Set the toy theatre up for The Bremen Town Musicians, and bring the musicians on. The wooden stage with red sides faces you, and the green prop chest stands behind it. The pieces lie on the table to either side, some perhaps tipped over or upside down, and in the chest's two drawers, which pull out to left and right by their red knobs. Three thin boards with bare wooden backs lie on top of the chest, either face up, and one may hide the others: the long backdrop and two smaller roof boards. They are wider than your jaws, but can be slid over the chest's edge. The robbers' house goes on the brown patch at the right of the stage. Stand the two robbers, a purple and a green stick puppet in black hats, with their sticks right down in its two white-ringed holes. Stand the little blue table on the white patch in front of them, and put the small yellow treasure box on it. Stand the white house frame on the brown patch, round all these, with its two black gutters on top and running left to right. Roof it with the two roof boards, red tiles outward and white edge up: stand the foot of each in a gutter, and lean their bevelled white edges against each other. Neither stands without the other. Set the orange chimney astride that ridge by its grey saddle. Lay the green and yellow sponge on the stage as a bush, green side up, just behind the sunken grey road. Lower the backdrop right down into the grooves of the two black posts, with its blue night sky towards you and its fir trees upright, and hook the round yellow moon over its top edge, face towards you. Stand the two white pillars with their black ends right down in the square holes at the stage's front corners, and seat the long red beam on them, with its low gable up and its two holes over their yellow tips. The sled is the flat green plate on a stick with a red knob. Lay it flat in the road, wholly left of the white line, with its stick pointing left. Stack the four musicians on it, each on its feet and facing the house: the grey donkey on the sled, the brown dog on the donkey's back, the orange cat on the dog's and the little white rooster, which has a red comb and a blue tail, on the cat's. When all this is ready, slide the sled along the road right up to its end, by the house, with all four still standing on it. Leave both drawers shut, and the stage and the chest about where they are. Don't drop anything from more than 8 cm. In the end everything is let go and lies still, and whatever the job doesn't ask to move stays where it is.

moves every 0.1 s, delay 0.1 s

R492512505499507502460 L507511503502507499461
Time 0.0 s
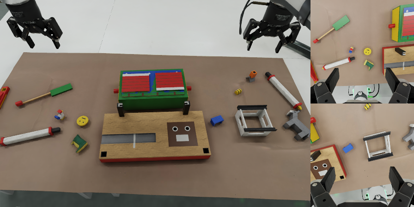C555 R592619384505600497598494479088e600572270 L407619386502600498600498494088e400571271

R484524509498514503460 L513521507503514497461
R482526510498515504461 L515524507504515497462
R475534514497517506477 L519530507504517496478
R471536516497519507492 L521532507505519495493
R473530514498517506500 L519526505505517496500
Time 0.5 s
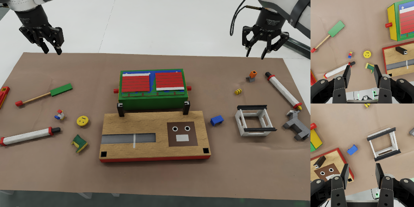C555 R589626387503600494594496465047e599573274 L410626389504600500598496479049e400571271

R472532514498519506500 L520528505505518496500
R470533514498520507500 L521529505506520495500
R474527511498518506500 L519524504505517495500
R473530512498519507500 L520527504506518495500
R471532514497520507500 L521528505506520495500
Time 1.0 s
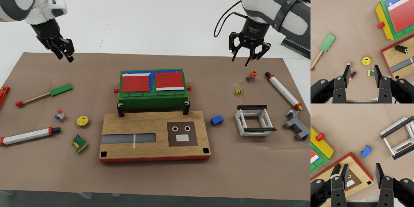C555 R581638392495599491583499445047e599575280 L417636392509600503590493458049e401571271

R474527512498517507500 L519524505505517496500
R473531513498519506500 L520527505505518496500
R471533514498521507500 L522529507506520495500
R474527512498518506500 L520525507505517495500
R472530512497519507500 L520528508505518495500
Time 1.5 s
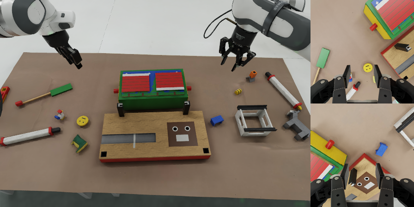C555 R573649396487599490568501427047e599578285 L423646394515599505578492438049e401572271

R471532513497520507500 L522530510506520495500
R474527512498518506500 L519525509506517495500
R473530513498519506500 L521528510506518495500
R471532514497521507500 L522530510506519495500
R475527512498518506500 L519525509505517496500
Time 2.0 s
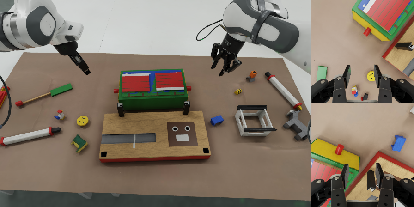C555 R566660401480597491550502413047e598580289 L429656397521598506561492421049e401572275

R474530513497519506500 L521528509505518495500
R472532514497520507500 L522529510506519495500
R475527512498518506500 L520525510505517495500
R474530513498519506500 L521527510505517495500
R472532514498521507500 L522529511506519495500
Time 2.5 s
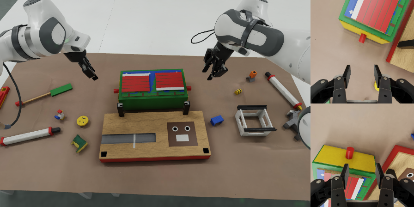C555 R558671406472596493529501404047e597583294 L435666399527596505541493409049e401574280

R475527512498518506500 L520525510506517495500
R476532509498515505500 L519525510505516496500
R476536507498512504500 L519525510505515496500
R475538506499510504500 L519523511505515496500
R479532505499508504500 L517518510505512496500
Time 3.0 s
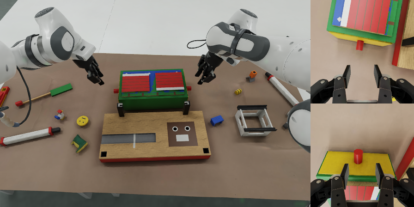C555 R551683409467594496511500401047e595587298 L441676401531595503521496402049e402577286

R484520504500505503500 L517519510504510496500
R490508503500504503500 L516518510503507497500
R493500502501503502500 L515518510503505497500
R494497502501503502500 L514516510503504497500
R494497502501502502500 L513514509503504497500
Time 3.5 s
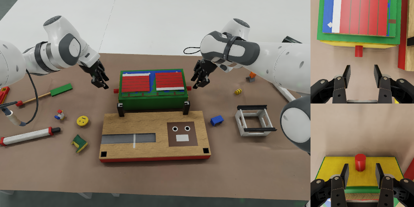C555 R548691410466594496507499400047e594589301 L445684402534594501510498401049e402579291

R494497501501502502500 L511511508503503498500
R495497500 L511509508502503498500
R497498499 L510508507502502498500
R499499499 L510507507502502498500
R500499498 L510508508503502498500
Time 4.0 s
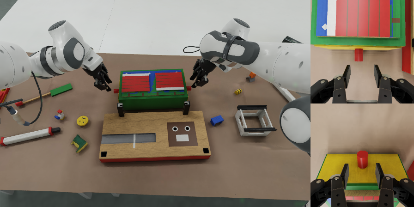C555 R546690411464593498506500400047e594589301 L447688402534594501507498400049e402581294

R501499498 L509505508503502498500
R502499498 L508503507502501498500
R502499498 L507501506
R501499499 L506499506
L506499507
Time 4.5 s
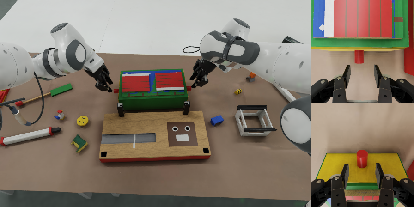C555 R546690410464593498506500400047e594589301 L447690403535594501506498400049e402581295

L506499507
L505499506
L504500504
L502501502
hold
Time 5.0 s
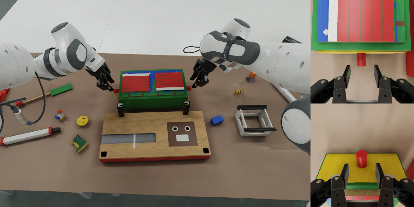C555 R546690410464593498505500400047e594589301 L449690404536593502506500400049e403582295

hold
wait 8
R497508500 L503507500
R495514500 L505513500
R493519500 L506518500
R494517501 L505517500
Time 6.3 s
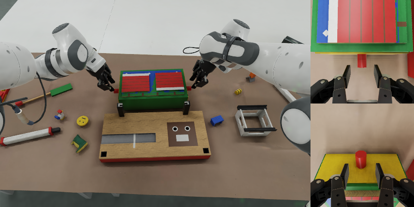C555 R546691410465593498506500400047e593589301 L450691405536593502506500400049e403582296

R494517502 L504517500
R494515503 L503514500
R495514503 L503512500
R494513503 L503512499
R494513503 L504512499
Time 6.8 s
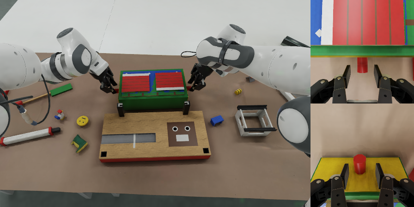C555 R544696409465594498505500400047e593590302 L451696405536593502506500400049e403584299

R494513503 L504512499
R495512503 L503511499
R496509503 L502508499
R497506503 L501505499
R497504503 L501503498
